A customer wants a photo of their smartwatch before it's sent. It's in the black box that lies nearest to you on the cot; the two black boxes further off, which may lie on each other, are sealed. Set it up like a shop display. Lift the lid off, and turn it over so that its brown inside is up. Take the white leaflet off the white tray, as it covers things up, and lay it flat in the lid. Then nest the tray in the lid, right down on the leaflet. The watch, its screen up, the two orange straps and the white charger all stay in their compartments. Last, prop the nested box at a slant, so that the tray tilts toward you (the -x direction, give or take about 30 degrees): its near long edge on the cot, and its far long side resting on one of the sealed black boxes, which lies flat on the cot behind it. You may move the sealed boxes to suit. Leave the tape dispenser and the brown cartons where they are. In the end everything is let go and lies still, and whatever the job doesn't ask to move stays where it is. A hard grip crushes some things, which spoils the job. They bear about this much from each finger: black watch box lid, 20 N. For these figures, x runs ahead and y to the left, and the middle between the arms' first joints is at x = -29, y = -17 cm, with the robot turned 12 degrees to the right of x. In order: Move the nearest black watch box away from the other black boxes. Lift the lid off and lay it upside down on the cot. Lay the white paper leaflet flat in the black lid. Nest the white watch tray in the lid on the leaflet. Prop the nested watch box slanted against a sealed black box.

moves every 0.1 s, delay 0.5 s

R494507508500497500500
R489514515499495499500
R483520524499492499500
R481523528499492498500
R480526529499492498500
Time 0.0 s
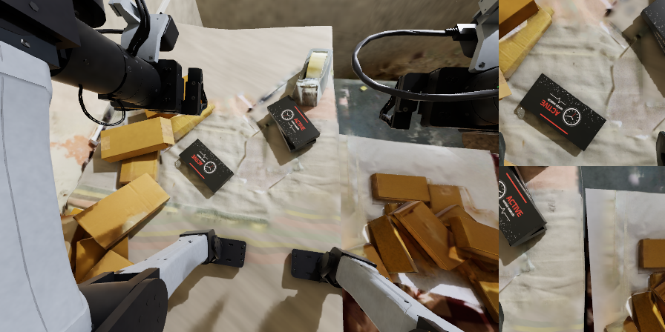C568 R561564296507589545599500486098 L460565309509588547599498485098

R486520520499495499500
R487519520499494499500
R485519525499493498500
R480525529499491498500
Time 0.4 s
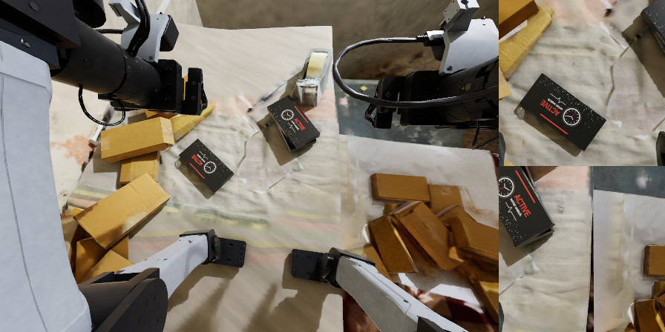C568 R557569301504589545600499493098 L460565309509588547599498485098

R485521522498493498500
R486520520498493498500
R484519525500492498500
R480525529499490498500
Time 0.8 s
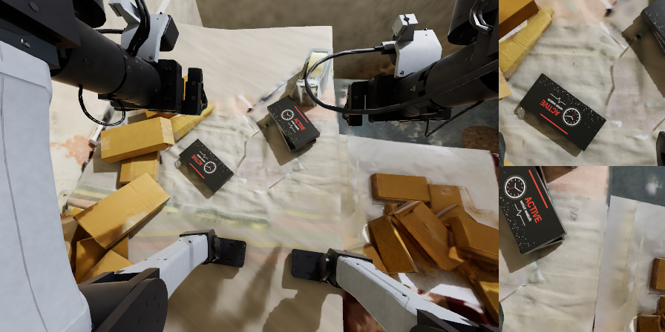C568 R551576308501590544600498502098 L460565309509588547599498485098

R484522521498492498500
R484521521499492498500
R483520525500491497500
R479525529499489497500
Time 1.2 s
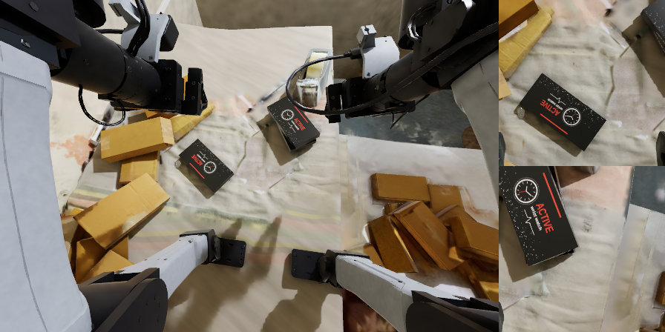C568 R546583316499590543599497510098 L460565309509588547599498485098

R484521521499491498500
R484518523500491498500
R482515527502491498500
R477521532501489498500
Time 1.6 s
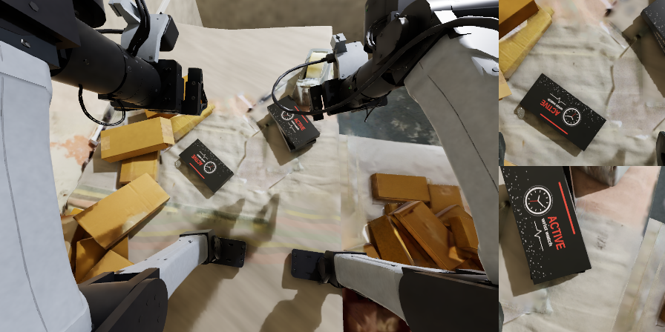C568 R540590323496591541598496518098 L460565309509588547599498485098

R482513527501491498500
R485509527503491499500
R485506529505492499500
R484509529505492499500
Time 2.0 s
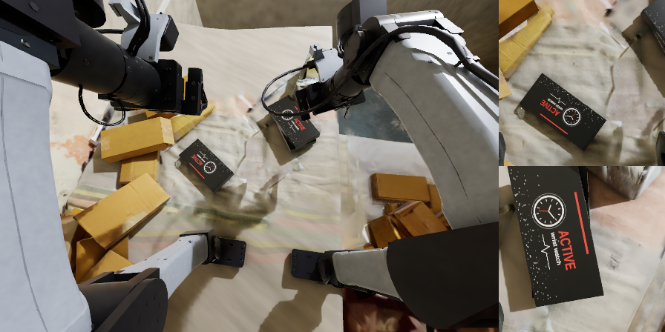C568 R535598329494592538596495527098 L460565309509588547599498485098

R485511525503492499500
R487507522503493499500
R491503520504495500500
R493501517505496500500
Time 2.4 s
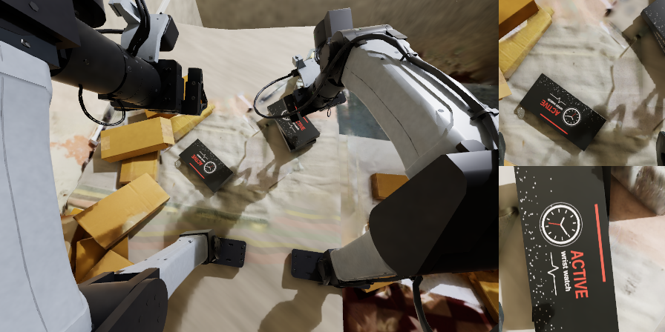C568 R530607336493594534594495535098 L460565309509588547599498485098

R494500514505497500500
R495502512504497500500
R495506509502497500500
R495510507
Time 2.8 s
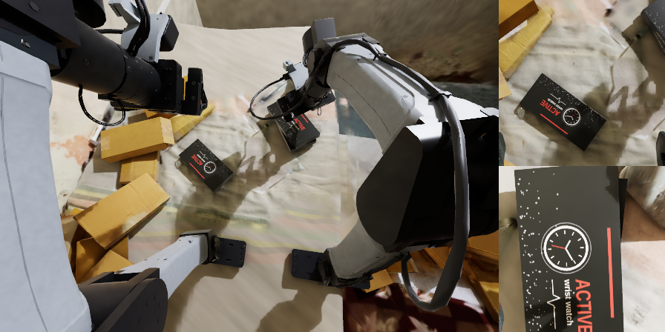C568 R527614340492594533591494540098 L460565309509588547599498485098

R495512506
R496510504
R496508502
R496506502
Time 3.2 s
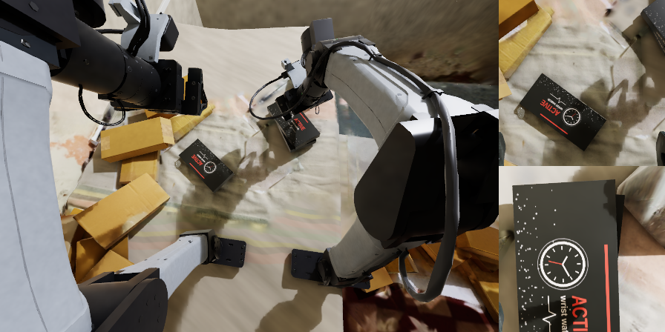C568 R526614343492593536591492541098 L460565309509588547599498485098

R496505502
R496505502
R496505502
R496505501
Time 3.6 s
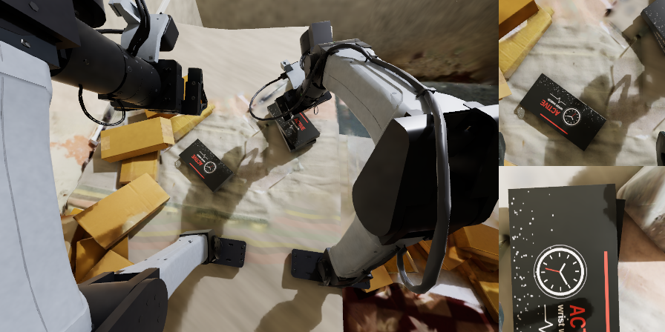C568 R526616344492593536591492541098 L460565309509588547599498485098

R497504501
R498502501
hold
hold
hold
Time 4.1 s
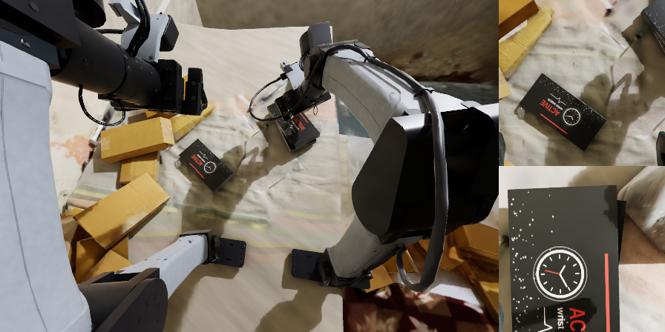C568 R526616344492593537590492542098 L460565309509588547599498485098

R497501499
R496504498501500501500
R495506497
R495505495501500501500
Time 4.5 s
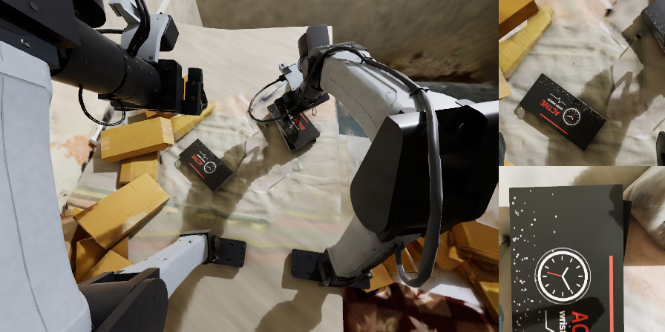C568 R525617345491593536590492543098 L460565309509588547599498485098

R495502496
R495501496502501500500
R496496498
R499495499503502500500
R502496500503502500500
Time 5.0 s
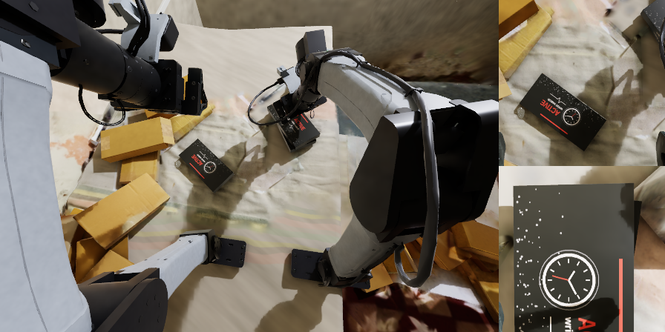C568 R524620344490593536589492544098 L460565309509588547599498485098

R504497500502502500500
R504498500502502500500
R504498501502502500500
R504499500
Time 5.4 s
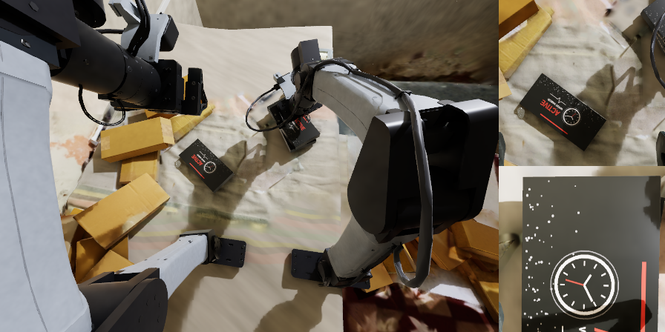C568 R522623343489593536589492546098 L460565309509588547599498485098

R504500500
R505502500
R505505499
R505507498
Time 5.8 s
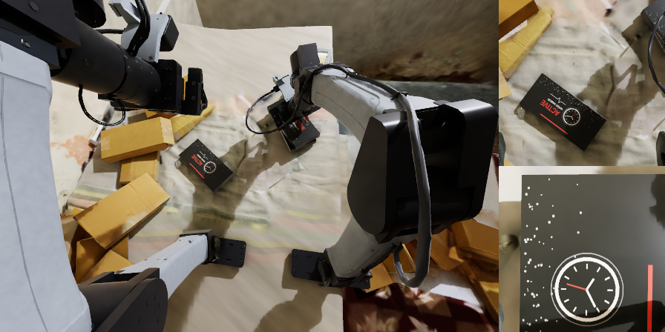C568 R522625343489592537589492546098 L460565309509588547599498485098

R500500500500500500500
R500500500
hold
hold
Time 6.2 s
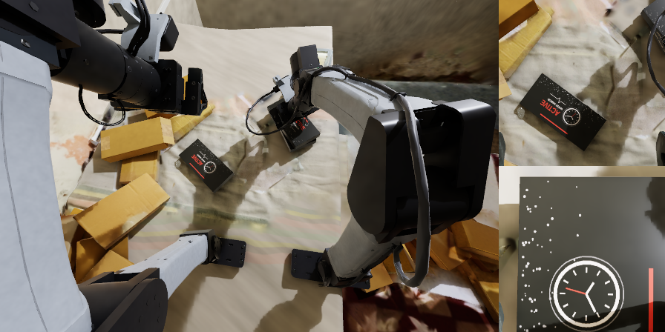C568 R522626344489592539589491545098 L460565309509588547599498485098

R503498499
R505496499498501500500
R506496499
R505496499
R504497500
R504500500
R504503500
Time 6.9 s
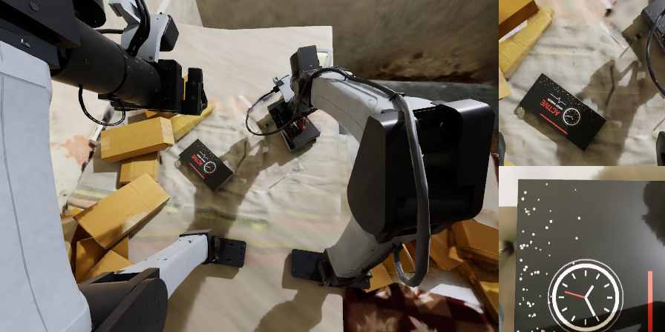C568 R522626344489591539589491545098 L460565309509588547599498485098

R505505500
R505508500
R505511499
R505514499
R506513497497502500500
R506513496496502500500
R505512496496502500500
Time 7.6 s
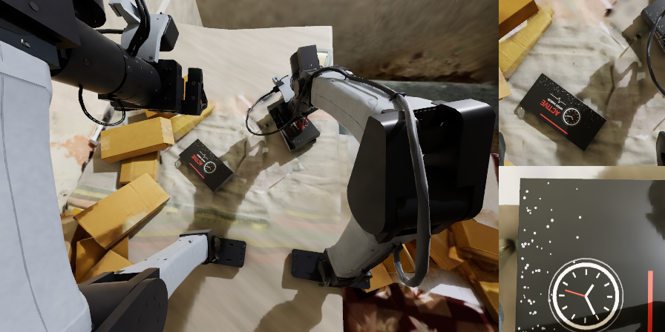C568 R522626344489591539588491546098 L460565309509588547599498485098

R505512496496502500500
R505512496496502500500
R505513496496502500500
R505512496497501500500
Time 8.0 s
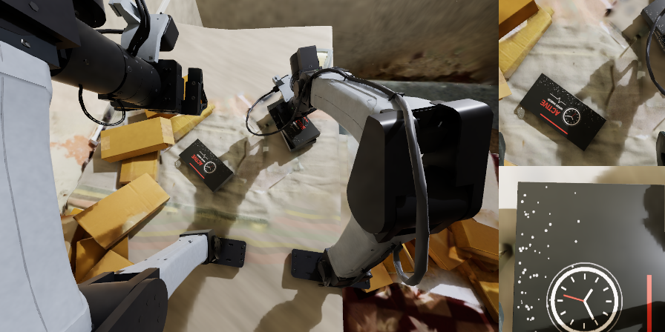C568 R522626345489591540588490546098 L460565309509588547599498485098

R505512496497501500500
R505512496496501500500
R504501498497502500500
R503490501499502501500
R504486502
R505483503
R505481505
R504478507502502500500
R504479509503502500500
R503481510504502500500
R504483509504502500500
R504484508504502500500
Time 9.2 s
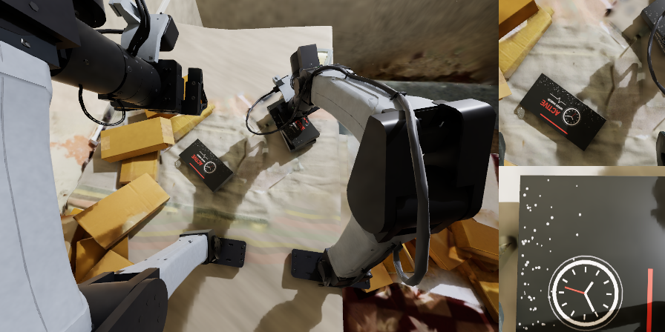C568 R522626343489592537588492547098 L460565309509588547599498485098

R504485508504502500500
R504485508504502500500
R504486507503502500500
R503489505503502500500
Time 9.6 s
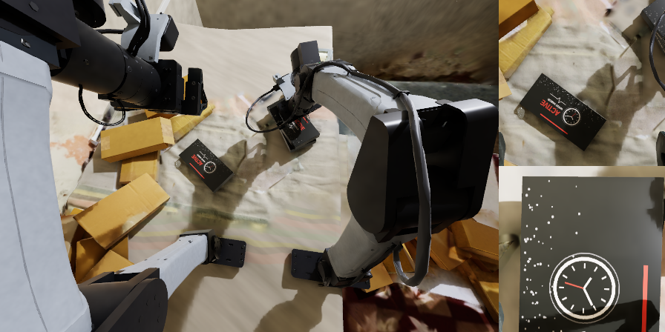C568 R522624343489593536588492547098 L460565309509588547599498485098

R503492503
R501495501
R501495501
R501495501
R501495501
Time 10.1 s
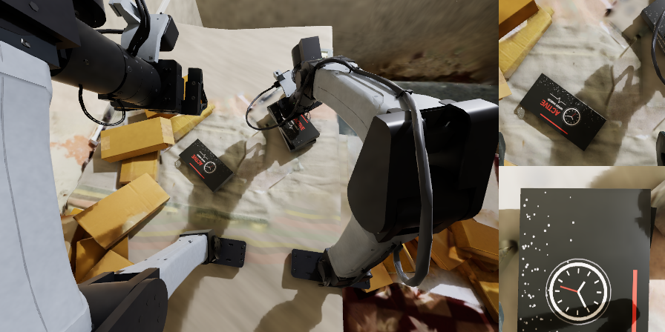C568 R522622345489592538588491546098 L460565309509588547599498485098

R500495501
R500495501
R500496501
R500496501
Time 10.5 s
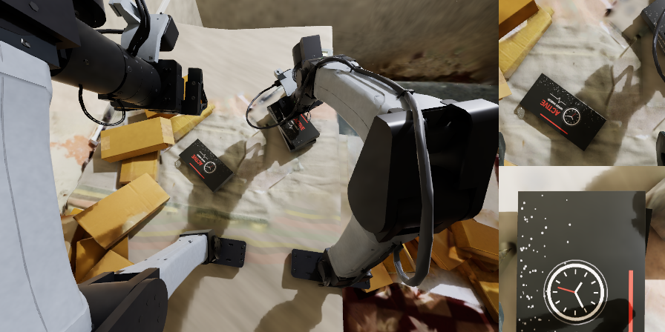C568 R523622345489592538589492545098 L460565309509588547599498485098

R500498500
R500499500
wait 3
R499504498499500501500
R499507497
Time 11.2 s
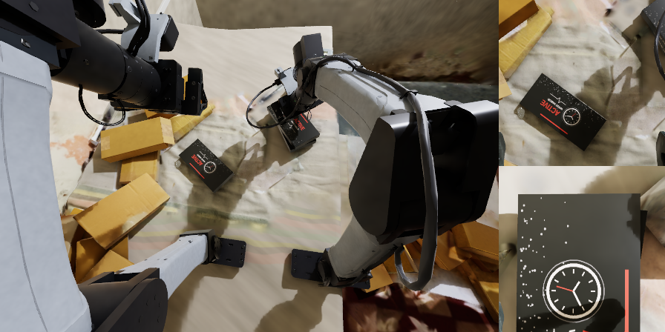C568 R523620345489591539589491545098 L460565309509588547599498485098

R499510495497501501500
R499513493496501501500
R500516492496501501500
R500519492496500500500
R501521492496500500500
R501522492495500500500
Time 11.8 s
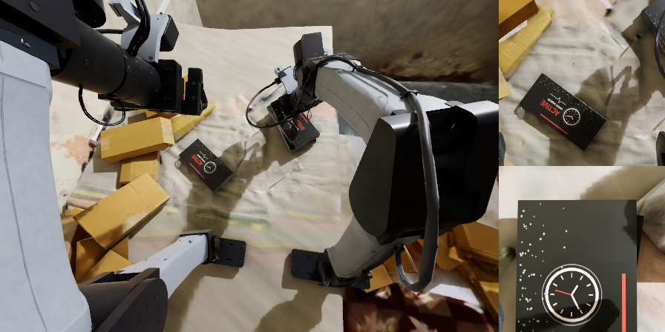C568 R523620346489591541589491545098 L460565309509588547599498485098

R501524491495500500500
R501525492495500499500
R502528491494500499500
R502528491494500499500
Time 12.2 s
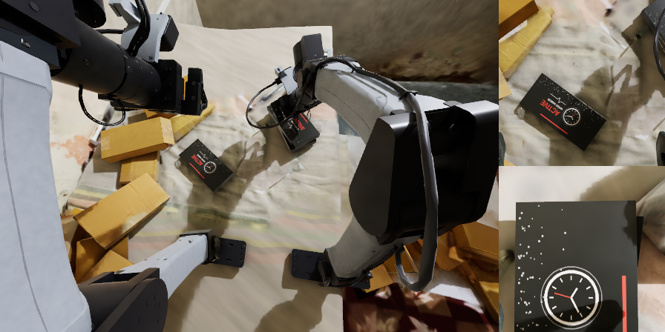C568 R522621346489590542589491544098 L460565309509588547599498485098

R501528490494500499500
R501527490493500499500
R501525490493500499500
R501524491494500499500
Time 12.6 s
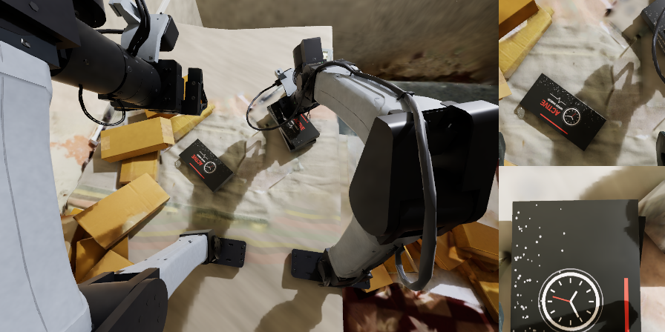C568 R523622347489590543589490544098 L460565309509588547599498485098

R501524491494500499500
R501524490493500499500
R501521492494500500500
R500516494495500500500
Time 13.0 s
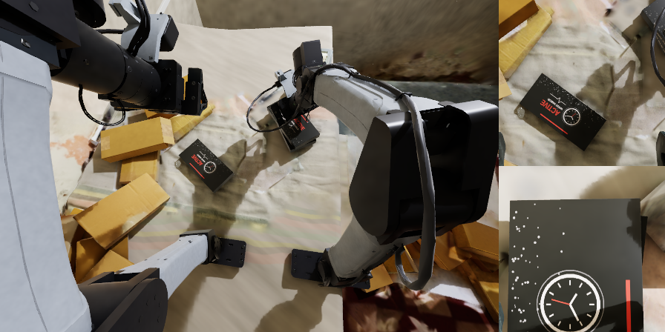C568 R523623347489590543589490544098 L460565309509588547599498485098

R500509496497500500500
R500503498
hold
R500501498
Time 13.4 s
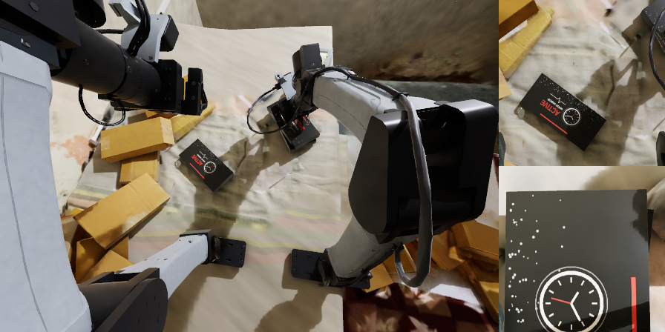C568 R523626346489591541589491544098 L460565309509588547599498485098

hold
hold
hold
hold
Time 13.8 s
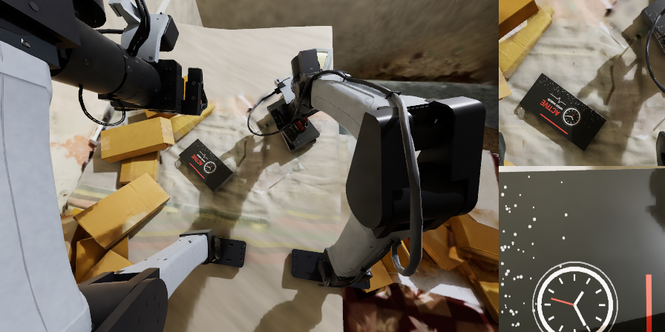C568 R523629345490592539589491544098 L460565309509588547599498485098

R500499500500500500495
R500500500500500500495
R500499501500500500494
R500499501500500500494
R500499501500500500494
R500499501501500500494
R500499501501500500495
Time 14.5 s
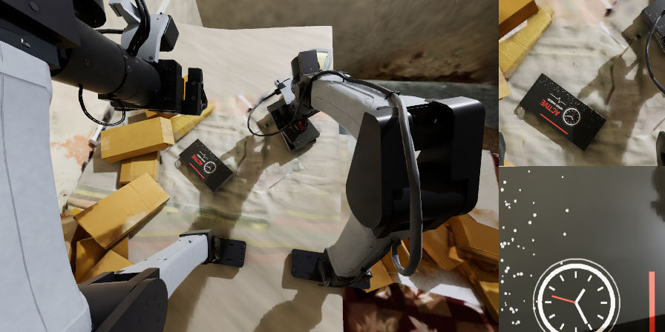C568 R523629344490592538589492544095 L460565309509588547599498485098

R500499501500500500495
R500499501500500500507
hold
R499495504502500500500
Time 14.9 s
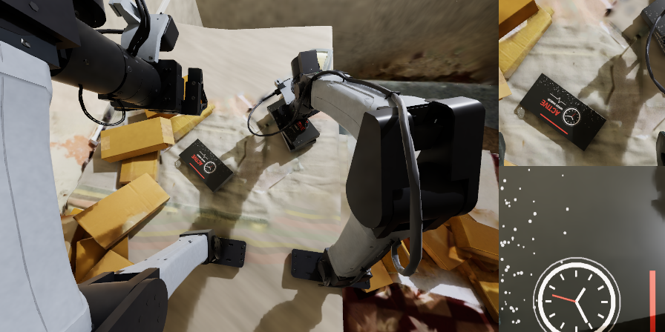C568 R523629344490592538589492544091 L460565309509588547599498485098

R499491506503500500500
R498486506503500500500
R498481507504500501500
R496475507504500501500
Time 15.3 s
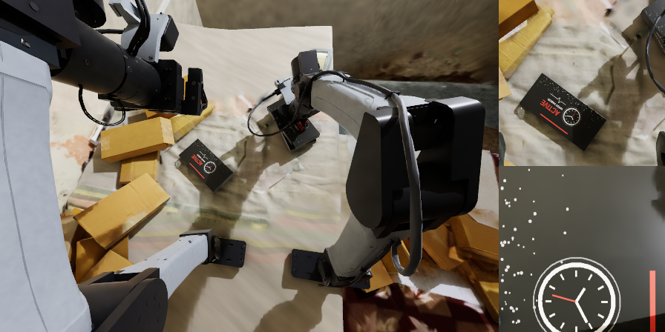C568 R523629344490592538589492544091 L460565309509588547599498485098

R496469508504500501500
R487471509505494501500
R477474510507487501500
R468479509506480502500
R459482506505474502500
R453484506505470503500
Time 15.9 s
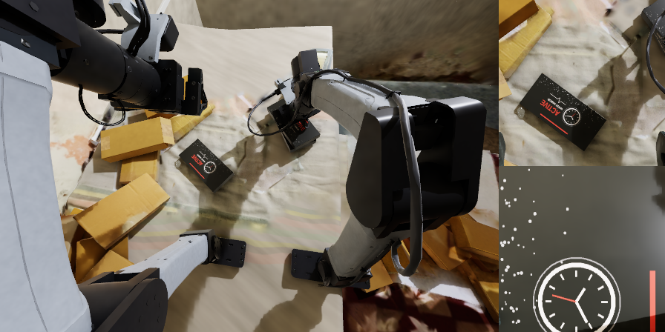C568 R523629343490593536590493544091 L460565309509588547599498485098

R453489504504469503500
R453491503503469503500
R453491503503469503500
R452489504504468504500
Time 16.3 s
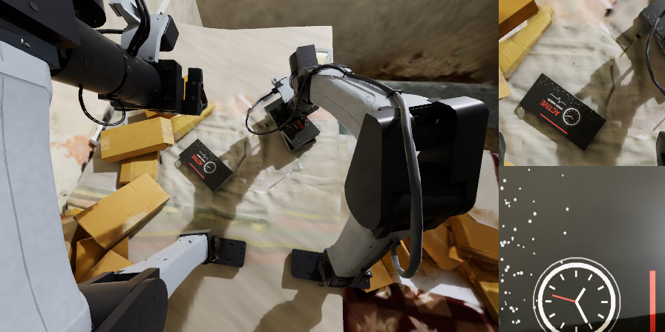C568 R520626343487593535586492551091 L460565309509588547599498485098

R452489503504468504500
R452489502504468504500
R452490502504468505500
R452490502504468505500
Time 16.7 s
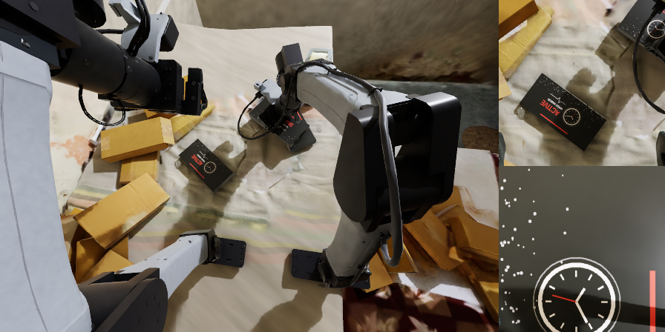C568 R509626342478593528569495572091 L460565309509588547599498485098

R452490501504468505500
R452490501504468506500
R454491500504470506500
R464490501505477506500
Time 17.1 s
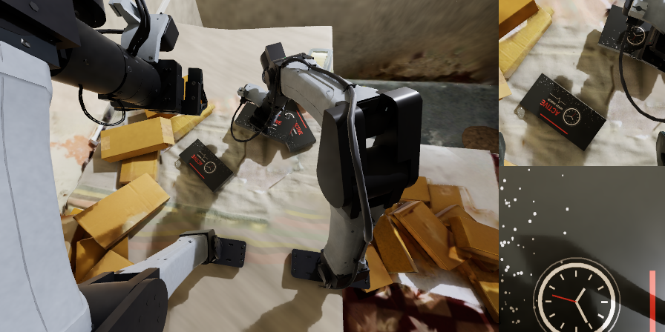C568 R497627341470594518546497589091 L460565309509588547599498485098

R471496501505482506500
R477500501504486505500
R479503501503487505500
R479503500502489504500
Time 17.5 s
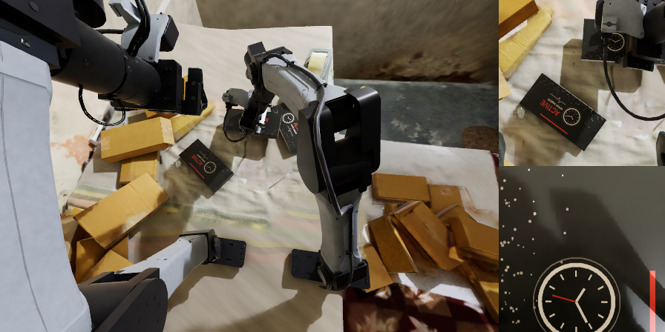C568 R486628340465593506519500598091 L460565309509588547599498485098

R480500500502490504500
R482494500503492505500
R484494501503494505500
R486495501503495505500
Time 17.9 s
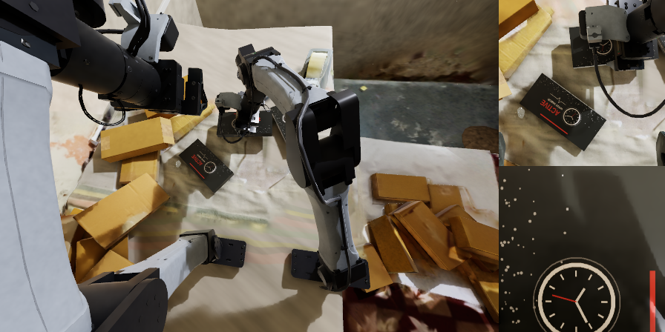C568 R480630340463593502504499600091 L460565309509588547599498485098

R486499501503496505500
R487502501502496504500
R488503497500496503500
R489502495500496503500
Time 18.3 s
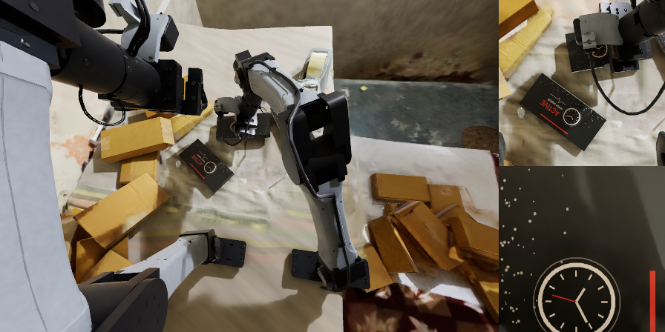C568 R478633340463593499498500600091 L460565309509588547599498485098

R489500496500496503500
R489499496500496503500
R489498496501496504500
R489498496501496504500
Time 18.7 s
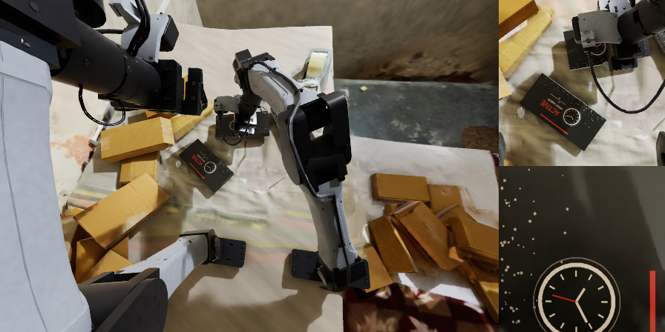C568 R478633341461592501498498600091 L460565309509588547599498485098

R490499496500496503500
R493497497500497502500
R496497500
R499498501
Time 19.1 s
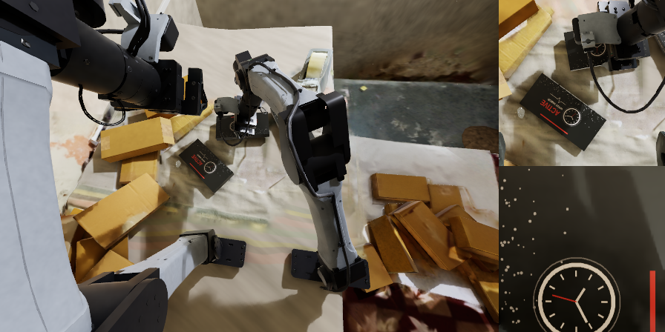C568 R478634341461592501498498600091 L460565309509588547599498485098

R500498502
R501498502
R501498502
R500498502
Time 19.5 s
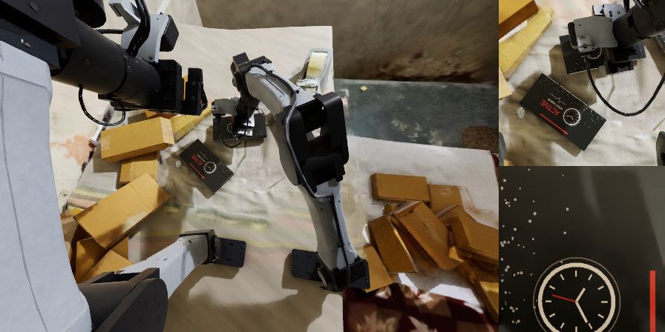C568 R475634340459591499494498600091 L460565309509588547599498485098

R500498502
R500498502
hold
hold
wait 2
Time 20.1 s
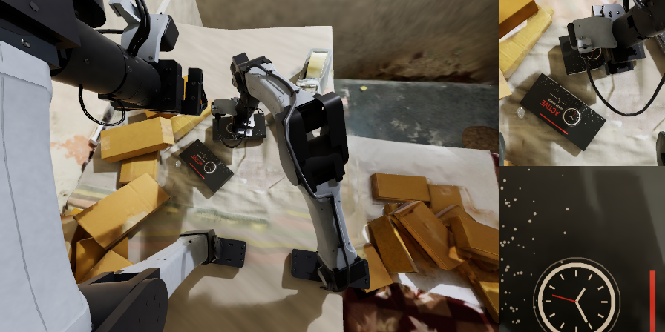C568 R475634340459591499494498600091 L460565309509588547599498485098

hold
R501504500
R501507501
R501508500
R501510500
R501512500
R501512498
R502515496
R503517495
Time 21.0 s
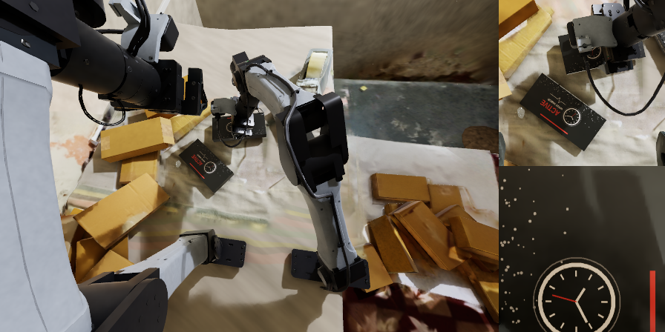C568 R475634340459591499494498600091 L460565309509588547599498485098

R503520494
R503521494497501499500
R504518494497501499500
R504515494497501498500
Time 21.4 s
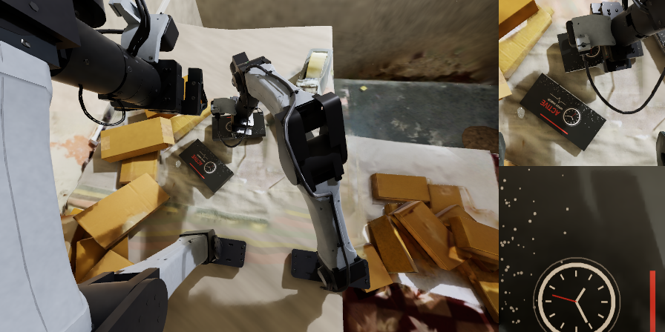C568 R474635341458591501494496600091 L460565309509588547599498485098

R500500500500500500500
hold
hold
hold
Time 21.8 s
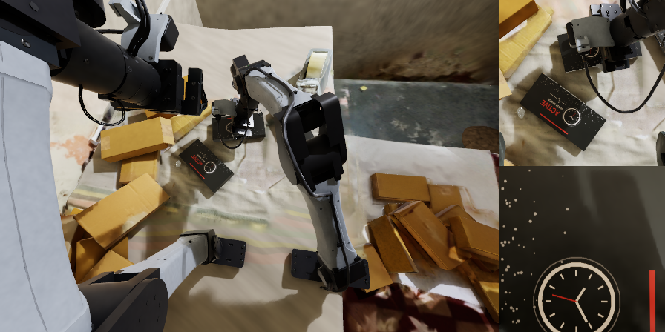C568 R474637342458591502494495600091 L460565309509588547599498485098

R500501500500500500514 L498507500500496500500
R500501500500500500508 L496513500499493500500
R500497500501500500505 L492524500499486500500
R500494501 L489530499500481500500
R500489501502500501500 L487534497499477500500
R500484501503500501500 L486535496498474501500
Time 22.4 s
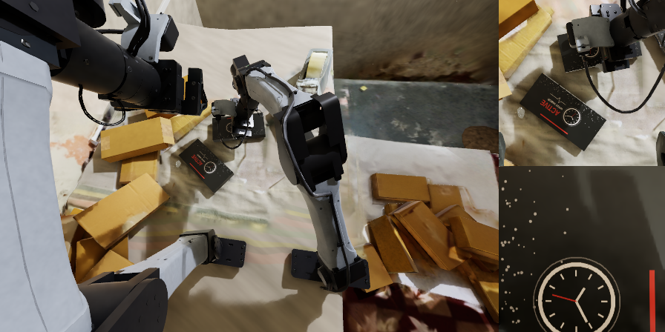C568 R474637342458591502494495600092 L460565309509588547599498485098

R500480500504500502500 L485535497498473501500
R500474501505500502500 L484536497499473501500
R500467501506500502500 L483535497500472501500
R500461501507500503500 L484535497500472501500
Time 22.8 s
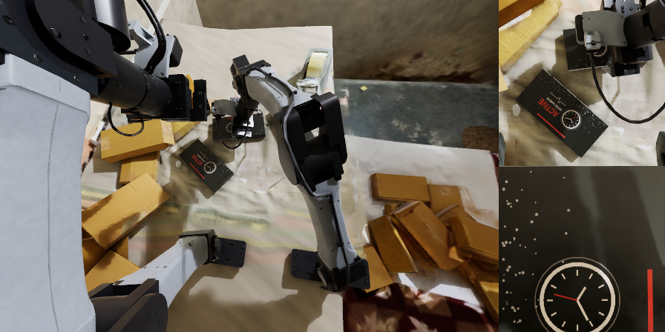C568 R474636342457590502494495600098 L458574310504589546600497496098

R505451498502502503500 L484532497500474501500
R511444493496503502500 L485530497500475501500
R509447497497503503500 L487522498500479501500
R518455500498507507500 L488522499500481502500
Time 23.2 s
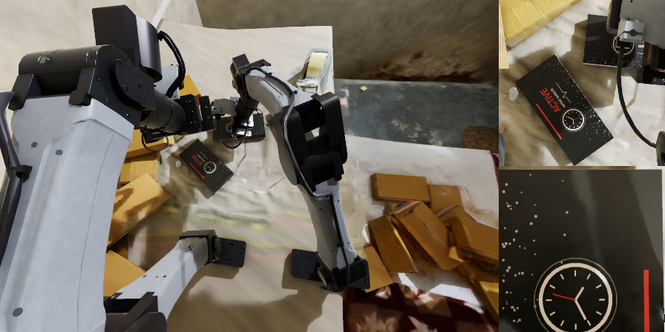C568 R474635342457590502494494600098 L455587310493590543598498520098

R530470492494510508500 L488524500500481502500
R535474486491511509500 L489527499499482502500
R534472483491511509500 L489529499498483502500
R528473482492509510500 L490527500499484502500
